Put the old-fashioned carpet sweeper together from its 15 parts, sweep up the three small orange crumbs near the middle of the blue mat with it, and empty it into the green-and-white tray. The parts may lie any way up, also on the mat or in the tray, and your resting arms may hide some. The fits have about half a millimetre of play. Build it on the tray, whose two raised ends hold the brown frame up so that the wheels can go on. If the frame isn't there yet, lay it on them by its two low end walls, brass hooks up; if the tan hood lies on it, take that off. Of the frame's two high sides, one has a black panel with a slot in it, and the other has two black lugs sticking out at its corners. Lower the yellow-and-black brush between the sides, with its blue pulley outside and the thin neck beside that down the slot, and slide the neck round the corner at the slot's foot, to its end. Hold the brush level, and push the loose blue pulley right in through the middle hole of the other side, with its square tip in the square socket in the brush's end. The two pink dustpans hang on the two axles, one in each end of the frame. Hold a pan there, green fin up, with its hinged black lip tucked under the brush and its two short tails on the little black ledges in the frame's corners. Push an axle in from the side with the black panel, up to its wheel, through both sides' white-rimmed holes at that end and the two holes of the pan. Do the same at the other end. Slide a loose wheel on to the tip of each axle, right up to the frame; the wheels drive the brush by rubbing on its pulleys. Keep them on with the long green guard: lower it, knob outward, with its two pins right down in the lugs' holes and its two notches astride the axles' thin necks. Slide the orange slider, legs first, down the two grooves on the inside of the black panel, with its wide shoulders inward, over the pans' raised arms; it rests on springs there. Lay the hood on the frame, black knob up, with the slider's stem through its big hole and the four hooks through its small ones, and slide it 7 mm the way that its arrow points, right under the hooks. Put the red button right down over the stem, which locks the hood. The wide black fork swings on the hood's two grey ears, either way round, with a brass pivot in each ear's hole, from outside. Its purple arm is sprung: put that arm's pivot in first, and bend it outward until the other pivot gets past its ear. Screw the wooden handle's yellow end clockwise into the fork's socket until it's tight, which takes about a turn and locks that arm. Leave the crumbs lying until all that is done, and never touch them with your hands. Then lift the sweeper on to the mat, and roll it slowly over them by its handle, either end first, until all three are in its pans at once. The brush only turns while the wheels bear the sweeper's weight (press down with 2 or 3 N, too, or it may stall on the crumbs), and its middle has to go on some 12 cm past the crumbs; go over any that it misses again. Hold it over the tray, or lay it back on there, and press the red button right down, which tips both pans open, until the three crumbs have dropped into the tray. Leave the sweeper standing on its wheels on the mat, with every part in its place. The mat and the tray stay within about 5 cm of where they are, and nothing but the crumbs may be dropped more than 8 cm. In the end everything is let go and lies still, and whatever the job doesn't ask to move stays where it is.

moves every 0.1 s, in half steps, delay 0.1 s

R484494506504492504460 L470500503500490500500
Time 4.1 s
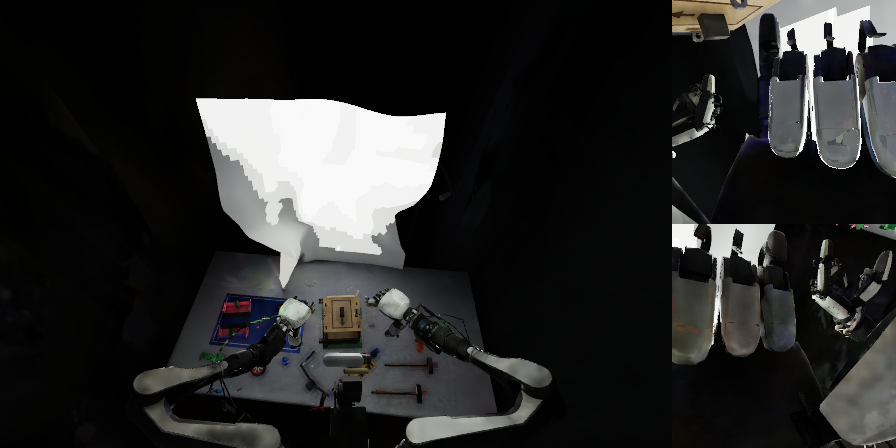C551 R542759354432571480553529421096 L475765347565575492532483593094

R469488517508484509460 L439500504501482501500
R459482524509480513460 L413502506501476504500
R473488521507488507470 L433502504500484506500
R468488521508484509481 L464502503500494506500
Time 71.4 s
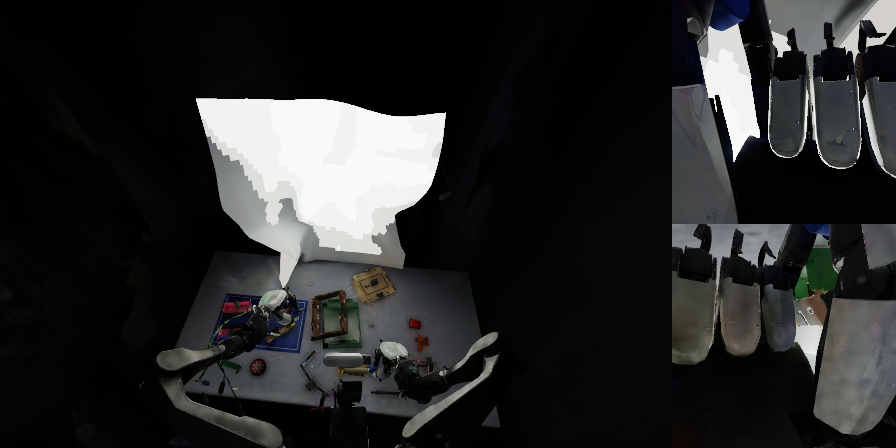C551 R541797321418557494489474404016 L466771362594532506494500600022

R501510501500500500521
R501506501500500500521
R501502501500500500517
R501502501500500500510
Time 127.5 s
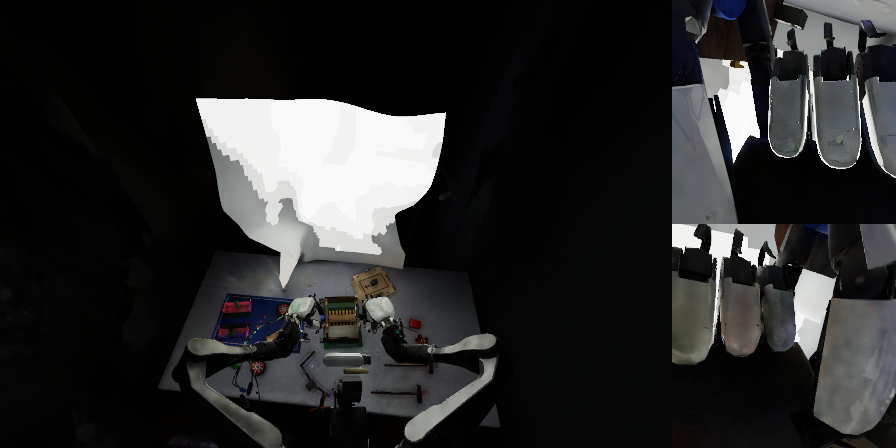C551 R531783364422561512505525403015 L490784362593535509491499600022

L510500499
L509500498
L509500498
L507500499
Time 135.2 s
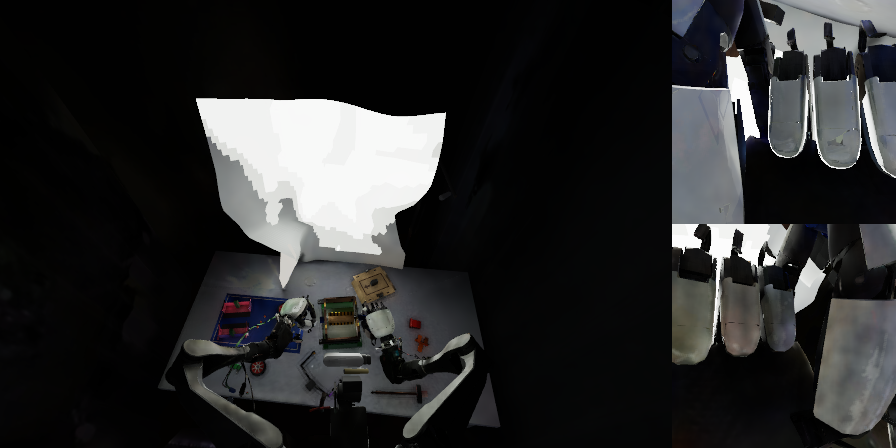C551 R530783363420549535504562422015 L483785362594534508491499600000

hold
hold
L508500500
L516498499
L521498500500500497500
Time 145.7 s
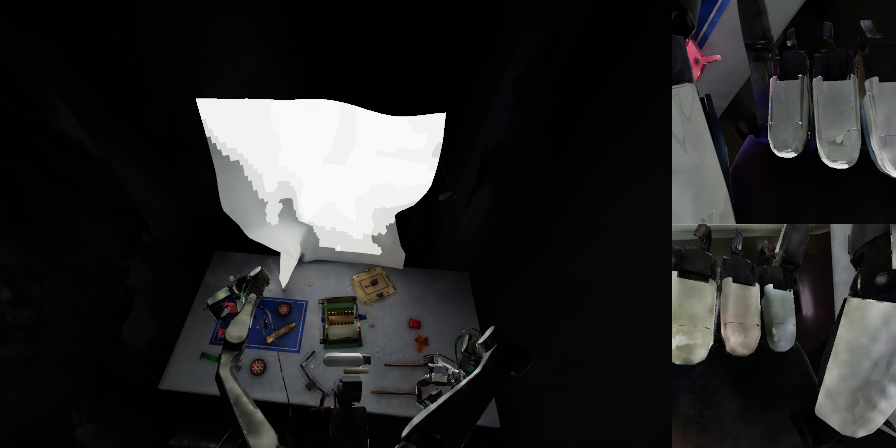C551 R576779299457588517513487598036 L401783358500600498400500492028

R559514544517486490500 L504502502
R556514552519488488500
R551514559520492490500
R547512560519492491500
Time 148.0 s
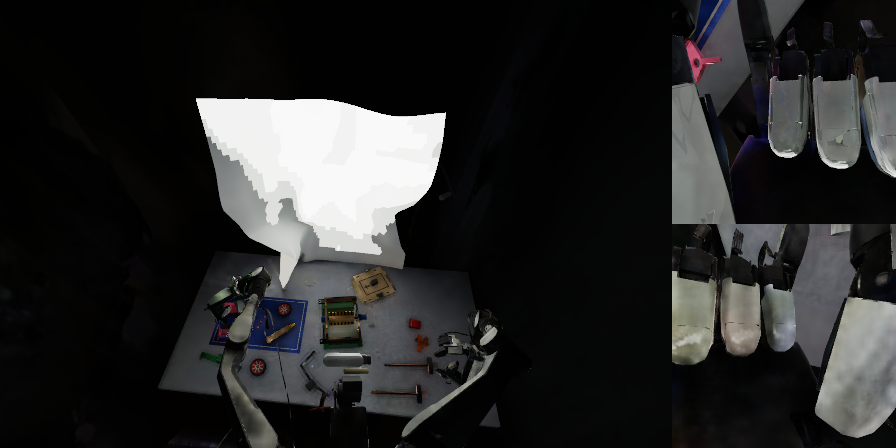C551 R595784323465586536497460592036 L402784358499600499400499492028

R500536500 L501528477
R501532499 L498522480
R501524499 L497516484
R501518499 L496512487
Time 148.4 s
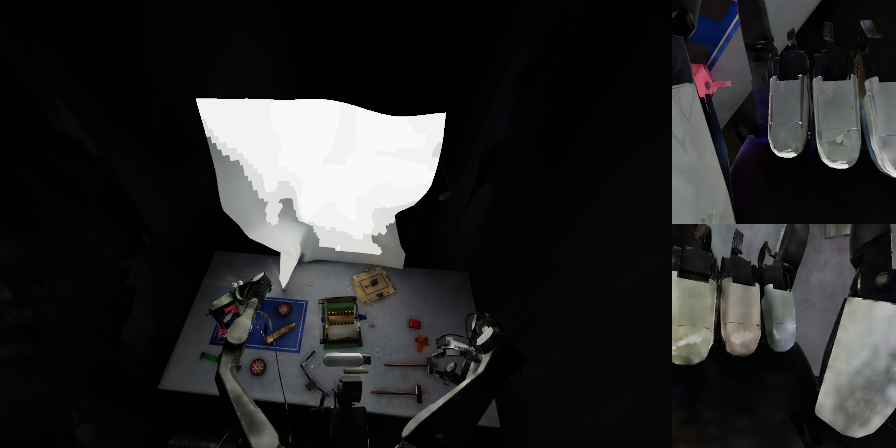C551 R595790323465586537497460592036 L403789355500600498400500493028

R501516499 L498512489
R501516499 L499512490
R501518499 L499512490
R500516500 L499512490
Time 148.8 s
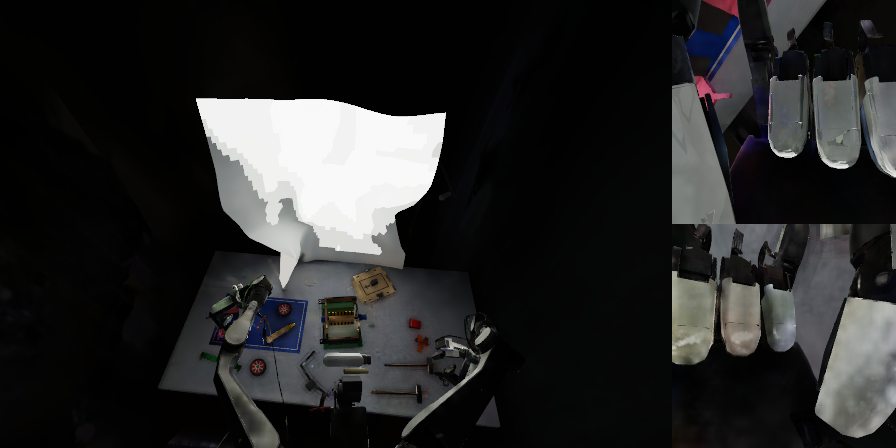C551 R596793323465586536497460592036 L402791353499600498400499493028

R500510500500500500466 L499506493501500499473
R501504499499500499466 L497502497501500499473
R501502499499500499479 L496498498500500500484
R500502500500500500486 L497500500500500500493
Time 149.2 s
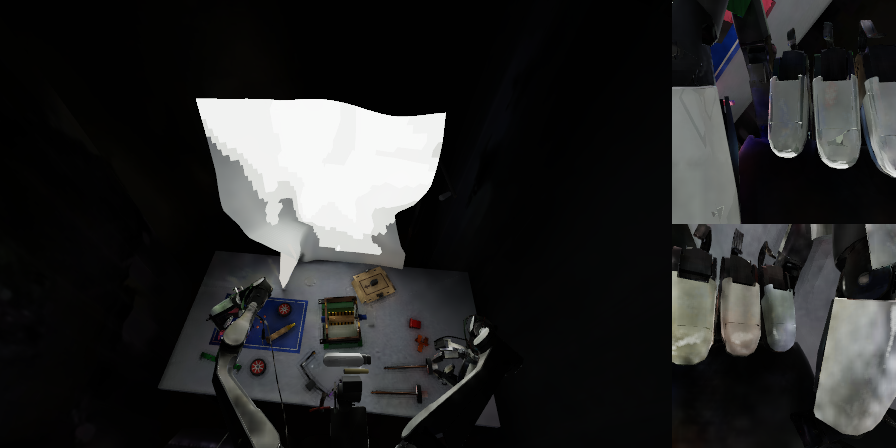C551 R595794323465586537497460592018 L402792352500600498400500493011

R501502499500500500486 L497500500500500500493
R501502499500500500486 L500500500500500500493
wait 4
R500458503 L498470513
R497418506 L496438525
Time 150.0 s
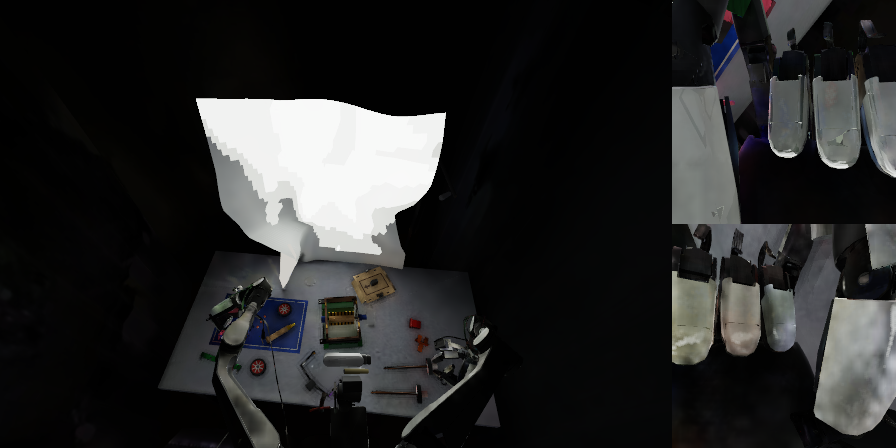C551 R595794323465586536497460592018 L402792352500600498400500493011

R490392531508498503490 L504424537505504493493
R483390553518498505490 L511426539508510485493
R478414566524498508490 L522450524509514481493
R476436565522498510490 L528470510512514478493
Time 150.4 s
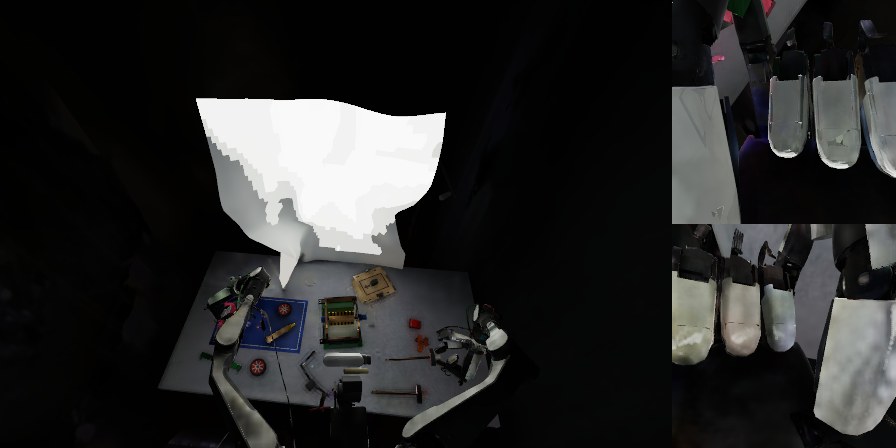C551 R594775330464583543495453588018 L404779359507600500400507500011

R480450567521496508490 L528482499511514479493
R481466544515498508490 L514488495506510486493
R478476550517498509490 L517488495508506485493
R476482557518494508490 L529488496511506482493
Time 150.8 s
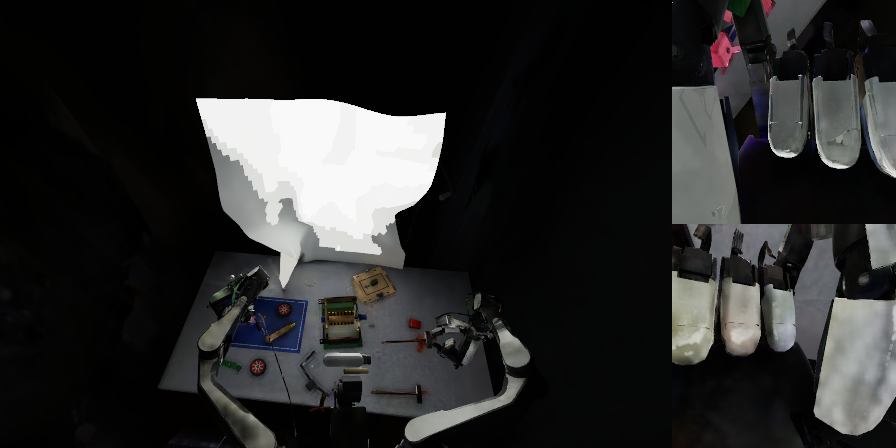C551 R591770339460577549494444583018 L408777358517598503402517507011

R471480575522496510490 L538484495512506478493
R466490579525496510490 L543484494514506477493
R469502576525494510490 L544486495514504477493
R472510577525492510490 L544486495514502477493
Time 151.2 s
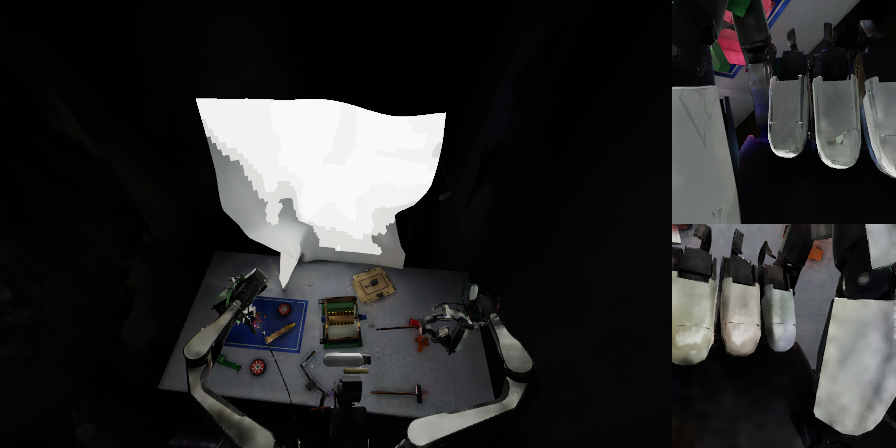C551 R586768353454566559494431572018 L417775357532594511406531513011

R483508550515496505490 L527490497508500485493
R485516549514498504490 L527488497508500485493
R480526553517496506490 L538488498511498479493
R484536566521498505490 L548486497513498475493
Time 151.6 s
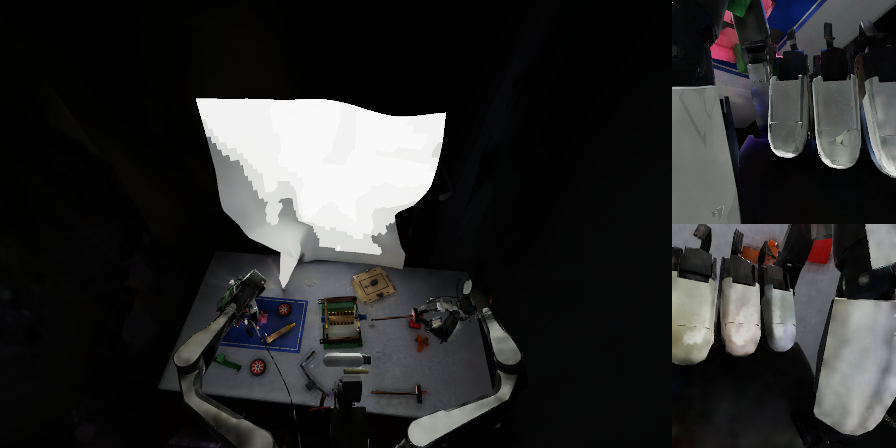C551 R583771364449557565495423563018 L423773356543588518410541515011

R480550561518496502490 L551486497513498475493
R483556556517496504490 L551484497511496476493
R483560553517496504490 L552484498510496475493
R482554543511498501490 L561480499511494471493
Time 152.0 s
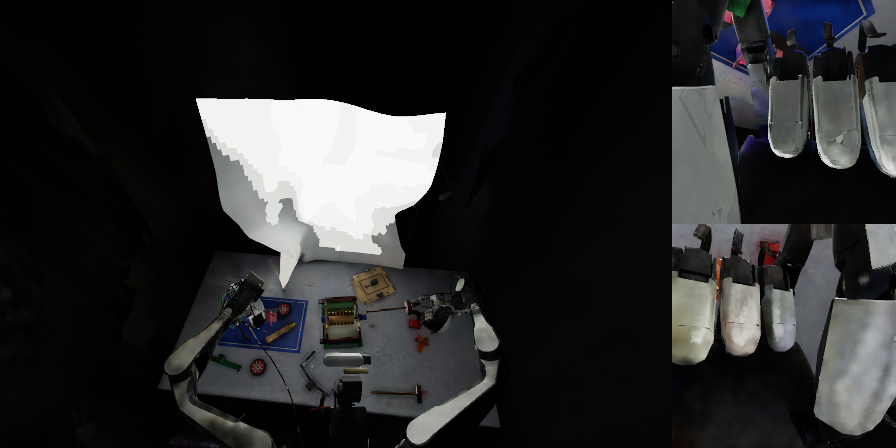C551 R579780374445546570496415553018 L433771356556579525417554516011

R477544531507500499490 L568476498513492467493
R481522517 L547480495508496476493
R490508507 L547478495507494478493
L558474499508490471493
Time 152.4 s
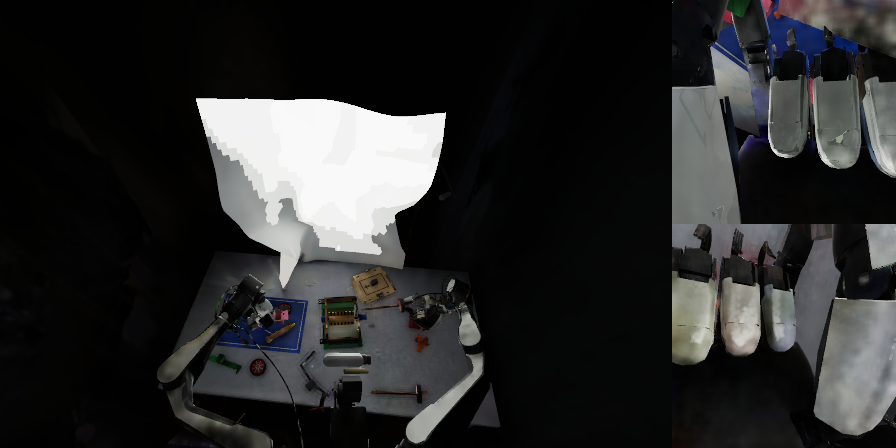C551 R575786378445544571495414550018 L443768355567567532427566516011

R503498500 L548480497507494478493
L548476497505492476493
L557470497506488471493
L544476498504492478493
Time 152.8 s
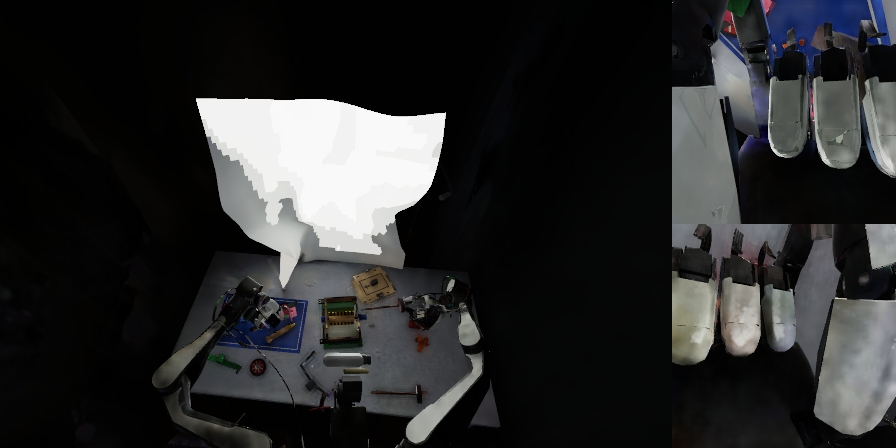C551 R575786379445544571495414550018 L455763355576551540440579513011

L545474497503492476493
L554466497503486470493
L540474496502490479493
L541472495500492479493
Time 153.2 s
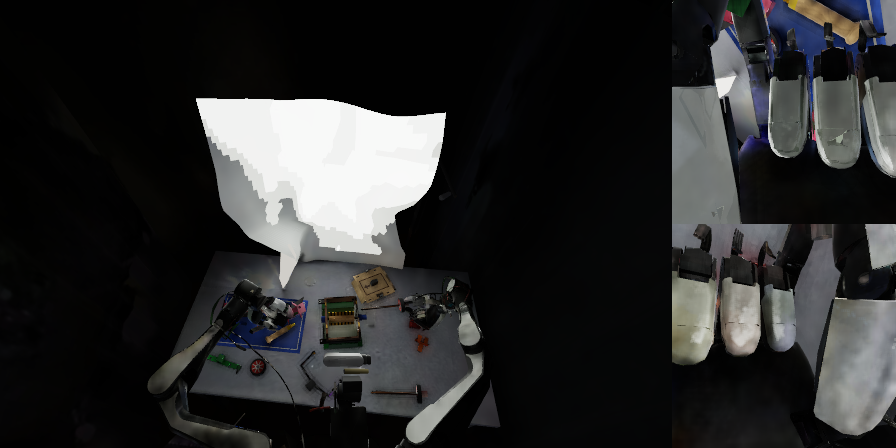C551 R575786379445544571496414550018 L463759354579540546451586510011

L550464498499486472493
L557454497497482464493
L557454494497482464493
L550456495494482467493
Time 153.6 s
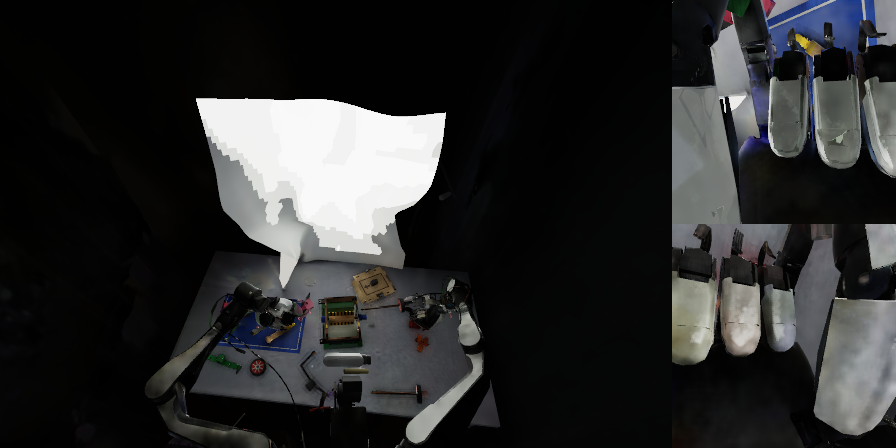C551 R575786379445544571496414550018 L472753354580526554467594504011

L548456497492482467493
L544454498492482467493
L537458499492482470493
L523472498494488481493
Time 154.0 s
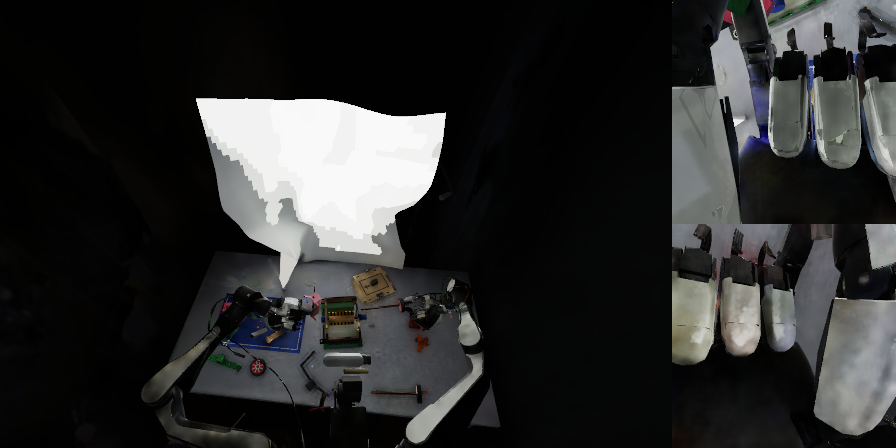C551 R575786379445544571496414550018 L481745353576512564489599495011

L518476499494490484493
L518476499491488481493
L520476501491488481493
L511486501495492488493
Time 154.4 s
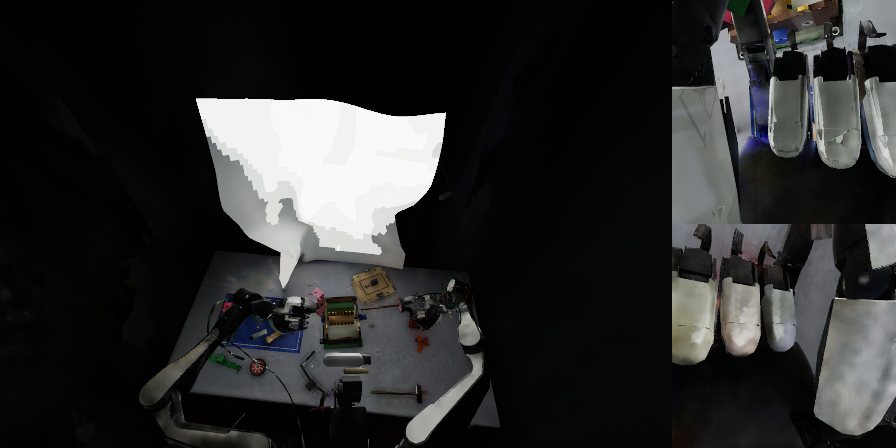C551 R575786379445544571496414550018 L485740354572506570502599489011

L508490500495494491493
L508488500495494491493
L508486500493492490493
L510484502493492490493
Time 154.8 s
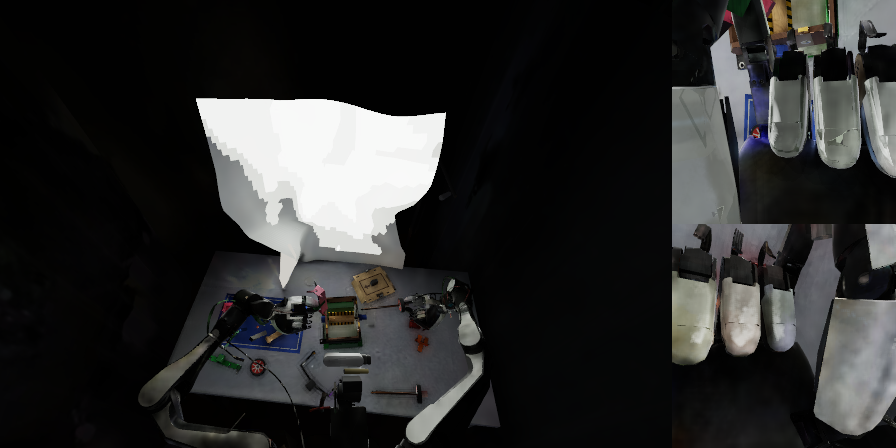C551 R575786379445544571496414550018 L487737354568505573509598485011

L508484500495492488493
L508488500498496491493
L504494499
hold
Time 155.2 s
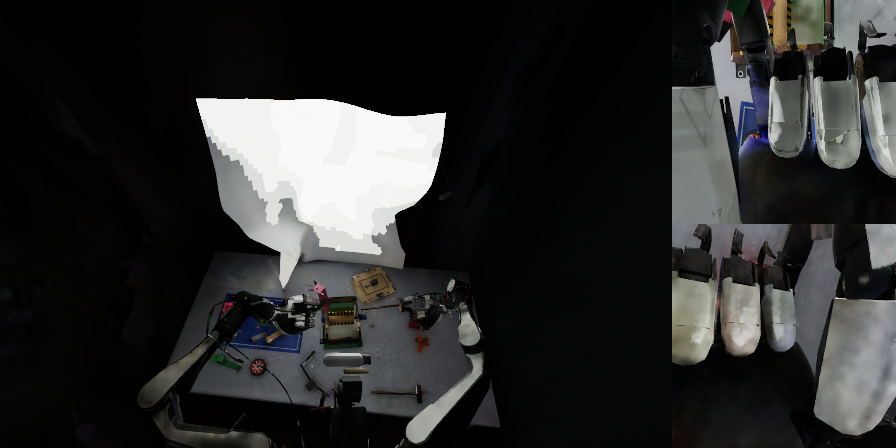C551 R575786379445544571496414550018 L488735354566503575516597482011

hold
hold
L508486503491490490493
L514476506483482478493
L518470505480482475493
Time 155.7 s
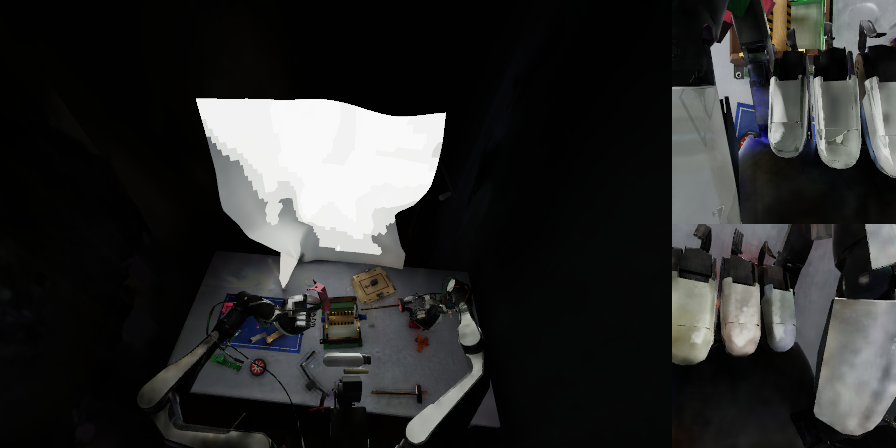C551 R575786379445544571496414550018 L489734355562503578521595479011

L514474506478480476493
L510478508478480476493
L507480507478480476493
L504484510476480479493
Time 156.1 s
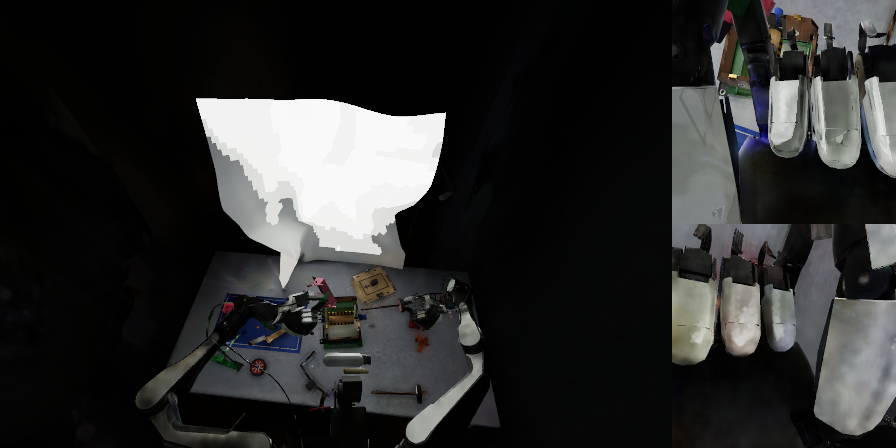C551 R575786379445544571496414550018 L492728357550507586543585468011

L504484510476480479493
L504486510476482479493
L501490510474482480493
L499494511473482482493
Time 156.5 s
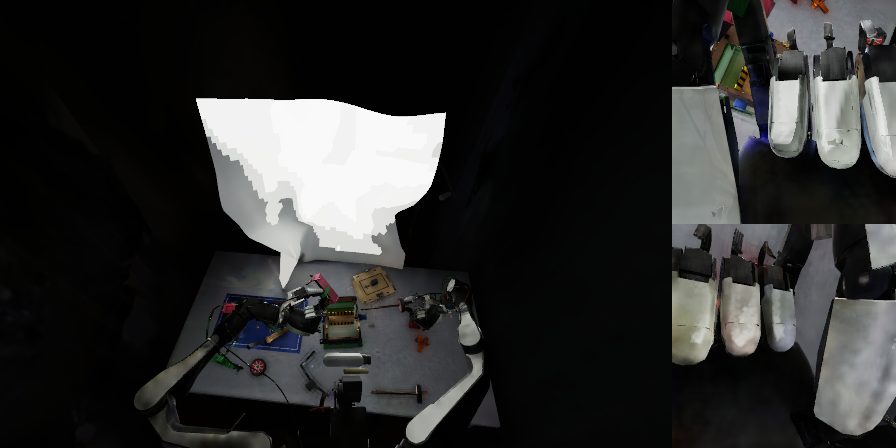C551 R575786379445544571496414550018 L492726359540516590557572462011

L498496513474482480493
L497500511473482482493
L495502513471480483493
L494504511472482485493
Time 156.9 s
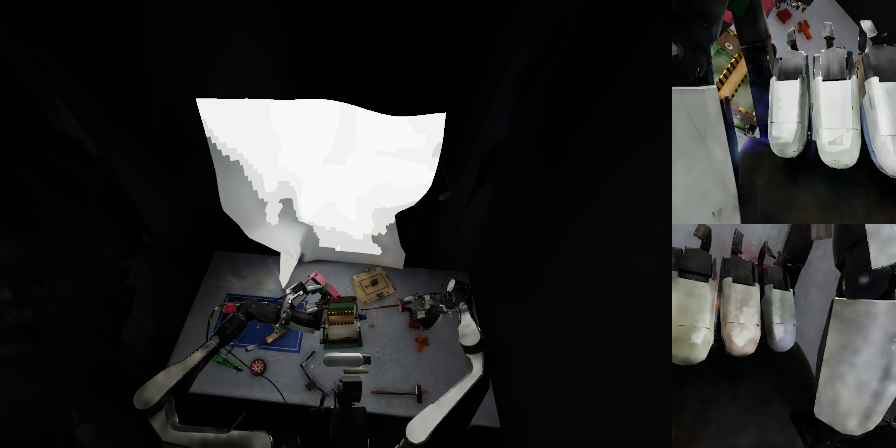C551 R575786379445544571496414550018 L491725362530531590573554457011

L494504511472482485493
L494510511472482485493
L494510511471482483493
L494514511470482484493
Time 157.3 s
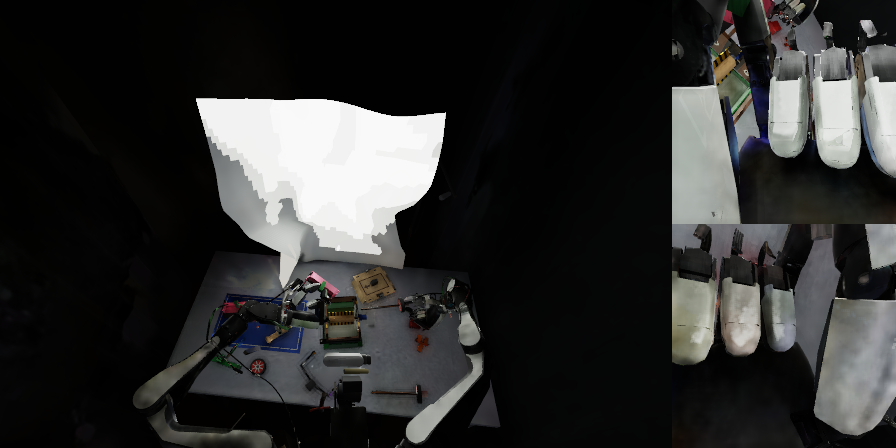C551 R575786379445544571496414550018 L490726364524544586582538458011

L495516510471484486493
L494518511471484486493
L491520511468482486493
L491522511469482487493
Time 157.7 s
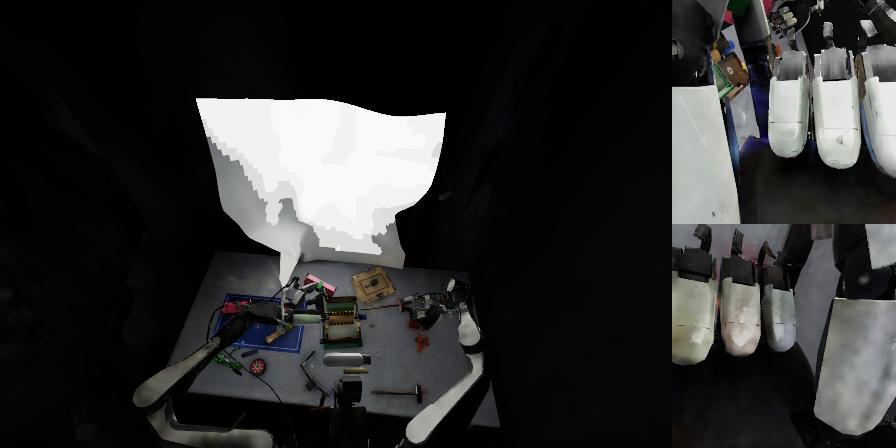C551 R575786379445544571496414550018 L488730366518562576591518464011

L492522510469484487493
L493526507469484487493
L493526507469484487493
L490532507468482489493
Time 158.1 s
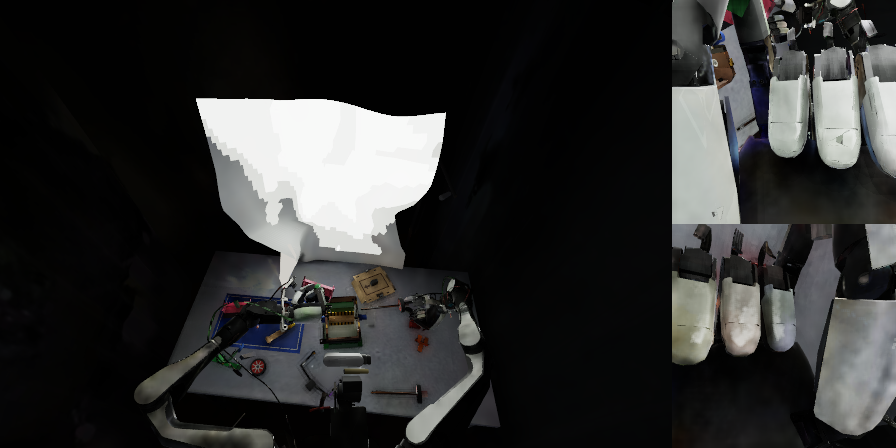C551 R575786379445544571496414550018 L486735368516576563596502473011

L490532507468482489493
L490536507469484490493
L490540507469484490493
L490540507471484492493
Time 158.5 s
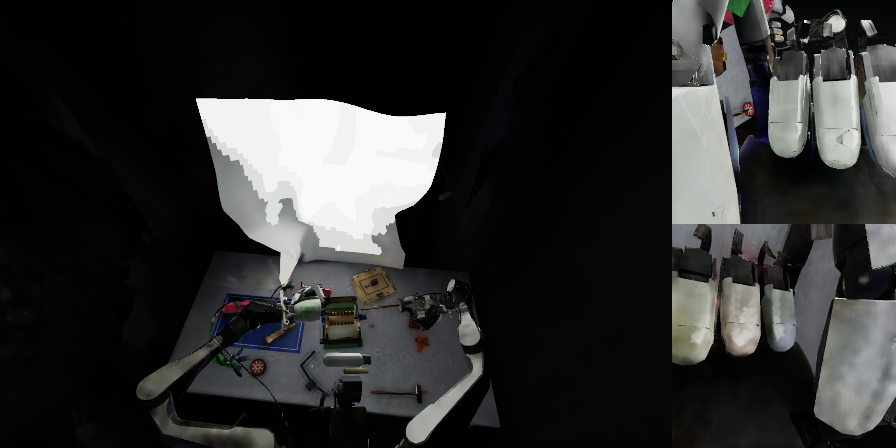C551 R575786379445544571496414550018 L483741369516587547598489486011

L491536505475486493493
L494528505479490495493
L499518501489494497493
L497514503493496498493
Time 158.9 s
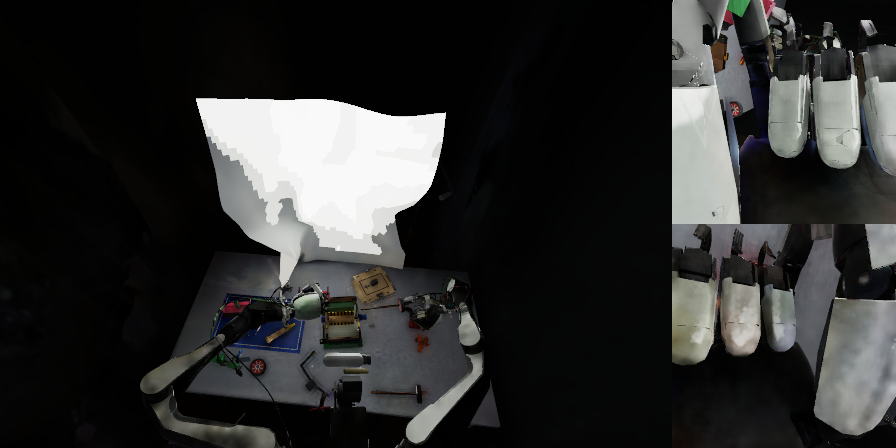C551 R575786379445544571496414550018 L482747370516592535599484495011

L499516501489496497493
L499516501489494497493
L499514501489494497493
L499516501489494497493
